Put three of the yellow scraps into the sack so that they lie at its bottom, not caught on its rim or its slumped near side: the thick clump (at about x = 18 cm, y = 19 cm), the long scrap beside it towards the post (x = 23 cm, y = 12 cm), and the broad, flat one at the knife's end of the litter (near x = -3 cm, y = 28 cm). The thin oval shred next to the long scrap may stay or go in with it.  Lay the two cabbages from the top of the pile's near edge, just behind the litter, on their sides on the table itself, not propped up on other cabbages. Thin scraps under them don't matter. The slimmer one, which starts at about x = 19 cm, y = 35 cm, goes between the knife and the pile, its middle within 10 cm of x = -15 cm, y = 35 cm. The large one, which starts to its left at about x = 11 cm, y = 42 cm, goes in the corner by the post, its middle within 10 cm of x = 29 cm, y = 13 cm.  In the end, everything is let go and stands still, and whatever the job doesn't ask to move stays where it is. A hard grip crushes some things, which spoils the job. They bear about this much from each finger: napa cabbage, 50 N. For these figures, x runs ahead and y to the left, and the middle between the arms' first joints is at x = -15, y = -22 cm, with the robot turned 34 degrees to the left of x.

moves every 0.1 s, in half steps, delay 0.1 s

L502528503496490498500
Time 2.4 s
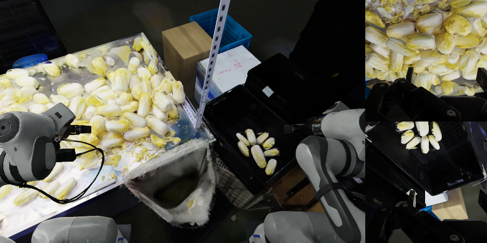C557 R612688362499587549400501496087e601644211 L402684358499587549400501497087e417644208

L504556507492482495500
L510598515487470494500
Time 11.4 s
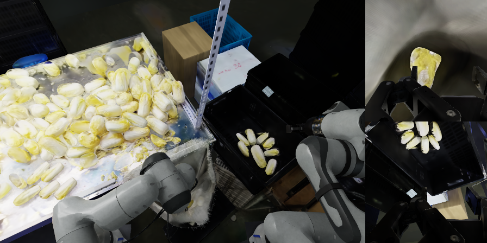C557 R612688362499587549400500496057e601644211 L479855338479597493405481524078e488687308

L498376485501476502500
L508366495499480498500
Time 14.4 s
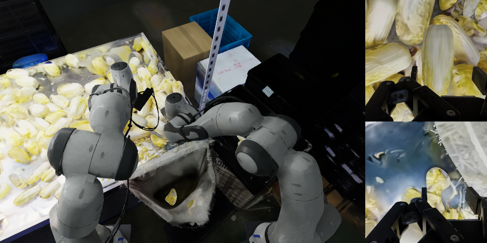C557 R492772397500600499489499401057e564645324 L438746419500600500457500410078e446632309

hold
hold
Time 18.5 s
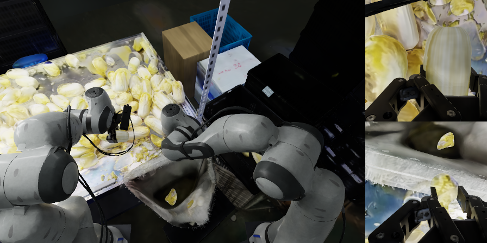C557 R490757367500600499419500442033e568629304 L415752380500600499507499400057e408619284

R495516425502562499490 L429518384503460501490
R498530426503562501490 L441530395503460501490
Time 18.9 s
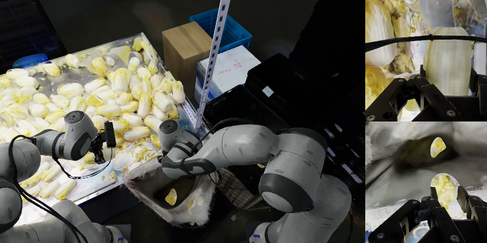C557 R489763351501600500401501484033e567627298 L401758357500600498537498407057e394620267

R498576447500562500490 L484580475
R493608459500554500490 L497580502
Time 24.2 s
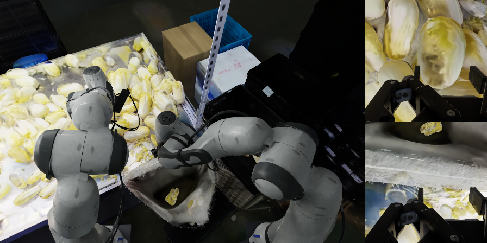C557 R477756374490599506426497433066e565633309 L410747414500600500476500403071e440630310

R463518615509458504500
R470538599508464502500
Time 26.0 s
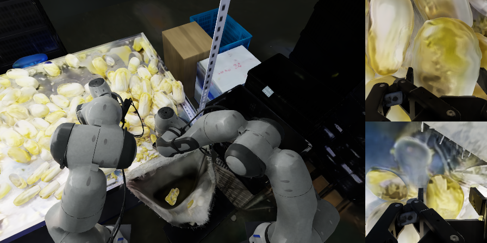C557 R471782393486599508449500414066e557653326 L410766413500600499474499403087e444637318

L501512502
hold
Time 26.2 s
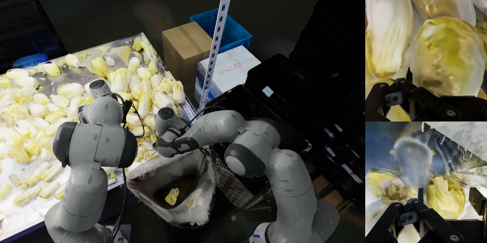C557 R471781394485599508449500414066e557654326 L410768413500600499474499403087e444638319

hold
hold
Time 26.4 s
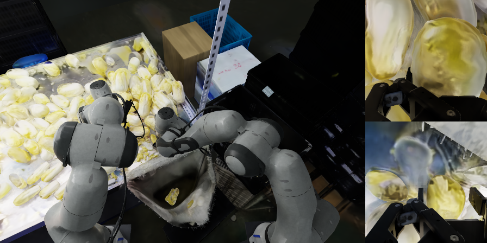C557 R471781394485599508449500414066e557654326 L410768413500600499474500403087e444638319

hold
R500498500500500500460 L500498500500500500460
R500498500500500500460 L499498498500500500460
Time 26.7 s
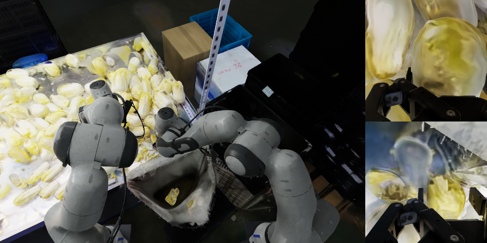C557 R471781394485599508449500414062e557654326 L410768413500600500474500403085e444638319

R500498500500500500460 L499498498500500500460
R502498499500500500460 L499500498500500500460
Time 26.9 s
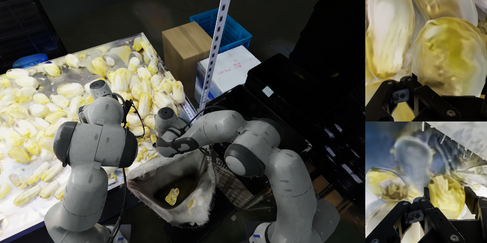C557 R470781394485599509449500414041e557654326 L410767413500600500474500403072e444638319

R502500499500500500460 L499500498500500500460
R502500499500500500464 L499500498500500500460
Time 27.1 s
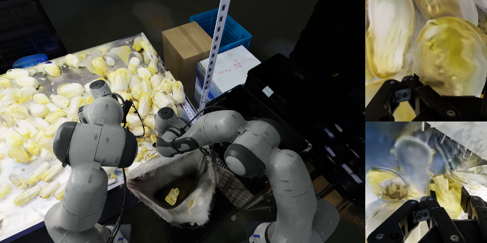C557 R471781394485599509449500414036e557654326 L410767413500600500474500403071e444638319

R500500500500500500464 L499500498500500500460
R500500500500500500464
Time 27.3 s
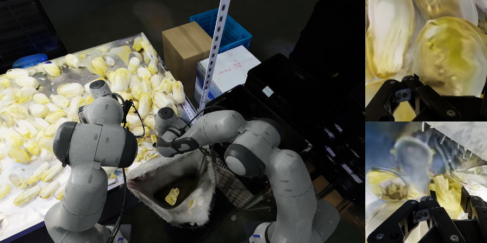C557 R471781394486599508449500414036e557653326 L410767413500600500474500403071e444638319

R502470496500502500490 L499472498
R503438493500504500490 L499442498
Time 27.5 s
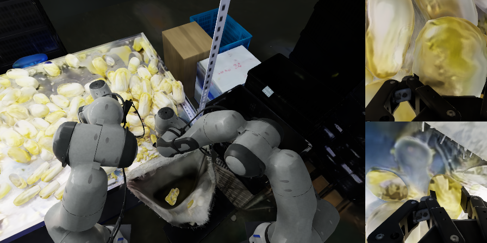C557 R471780394485599509448500414036e557652325 L410767413500600500474500403071e443637317

R514402463494522499490 L528406499500506500490
R522392434490538499490 L555396501500514500490
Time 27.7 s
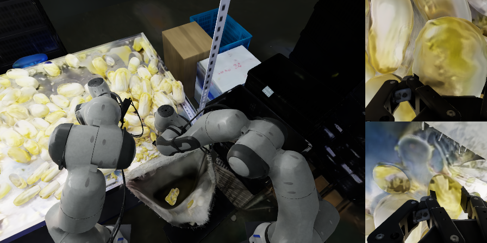C557 R472770392486599509442499418036e560646321 L411758412501600500472500404071e442633313

R532418404489550497490 L600440498501528502490
R537446397490560495490 L624482498501538502490
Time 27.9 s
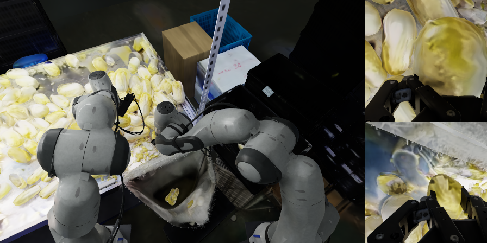C557 R474760383488599507428496430036e563638314 L421749412501600500463500407071e442630308

R538482396490562495490 L637510497501542502490
R534494401491562496490 L635506500501542502490
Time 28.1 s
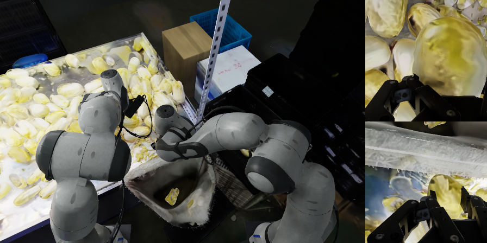C557 R478757371492600505414496449036e565632307 L436751411500600499448499414071e444630306

R535510405492564495490 L631500503502540499490
R531522407494564494490 L633502502502540499490e517508501
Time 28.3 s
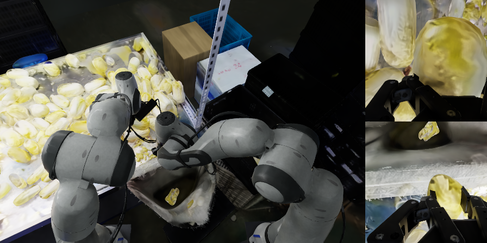C557 R483758361495600503404496471036e567629302 L449751410500600500436500423071e447630305

R527548412495562496490 L635506500500540500490e522512505
R528564421495562496490 L633504504500540500490
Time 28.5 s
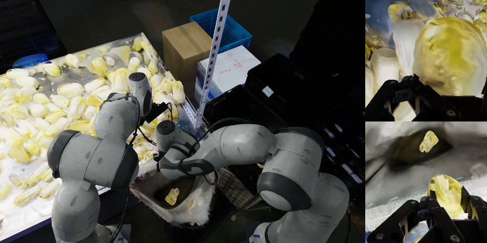C557 R485762352498600502400498495036e567628299 L463753409500600500425499434071e449631305

R522600441498556497490 L633502504500540500490
R510622456499550498490 L638504501502540499490
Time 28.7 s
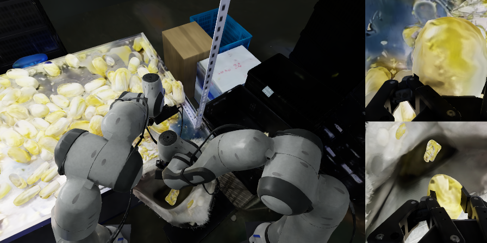C557 R489770345500600501401500516036e563629299 L477753409499600499415499447071e453633305

R499644479501536502490 L625518500502538499490
R497644495503526501490 L608532503500536500490
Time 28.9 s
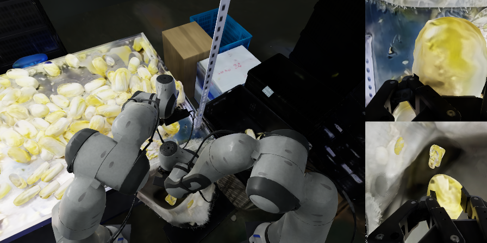C557 R490786341501600501405500531036e556635302 L491755408500600500408500460071e457636306

R495638503503516501490 L564560507499520498490
R491640501503512501490 L538578507
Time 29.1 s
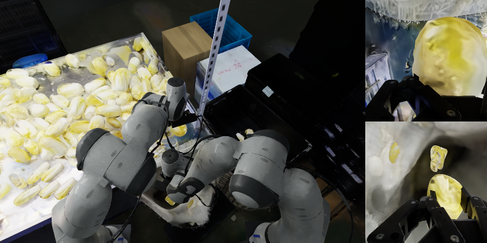C557 R490800341501600501407500537036e548644306 L498761407499600499405499468071e461641308

R490640504502508503490 L508574509
R490640506502506503490 L507556507
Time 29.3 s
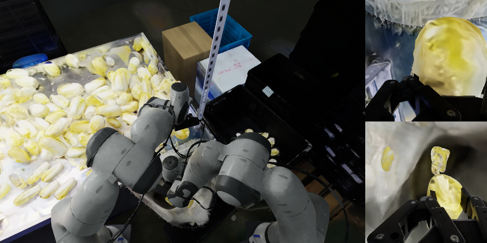C557 R490815341500600502408500540036e541655309 L498770408499600499405499468071e464645311

R488640507 L510532505
R488642510499502503490 L509524506
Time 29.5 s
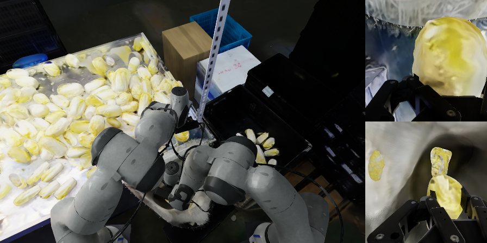C557 R489829341500600502409499541036e536667312 L498774408499600499405499468071e465647312

R487638513 L507510507
R488636515498502504490 L509500506
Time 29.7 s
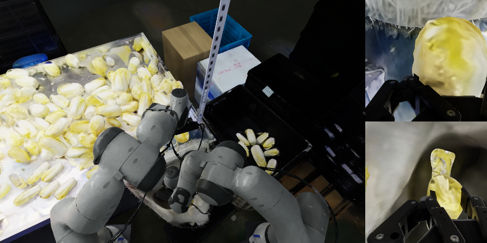C557 R489843342499600502409498542036e532680314 L498776408499600499405499468071e465648313

R488622515 L508494505
R488614515495502503490 L507494503
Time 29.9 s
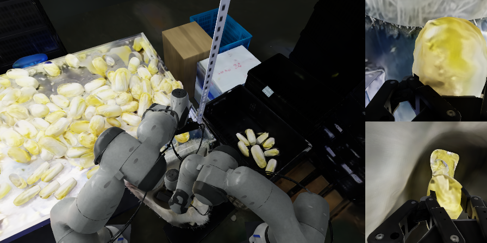C557 R489856343498600502410498543036e531692316 L499776408500600500405500468071e465648313

R488604515495502503490 L503496501
R488604515494502501490
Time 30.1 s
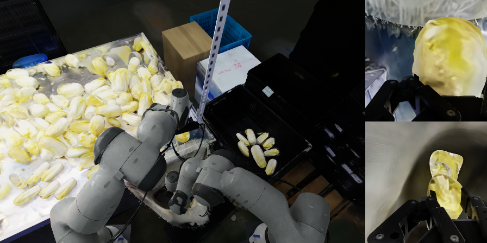C557 R488867345498600500410498543036e532704318 L499776408500600500405500468071e465648313

R491582513
R491560508497500502490
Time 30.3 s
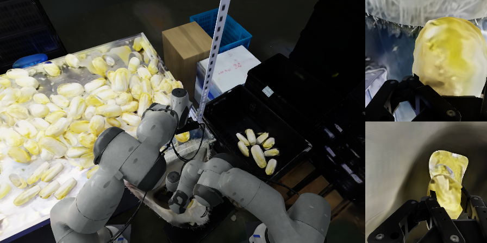C557 R488877346498600499410499544036e534713318 L499776408500600500405500468071e465648313

R490522504
R497506502
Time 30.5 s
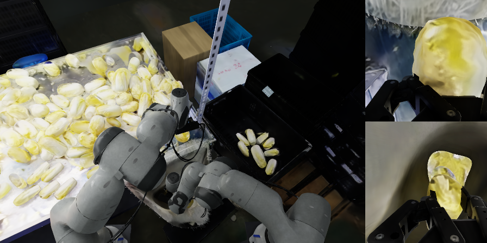C557 R487879347497600499410498544036e535717319 L499776408500600500405500468071e465648313

hold
R498500497
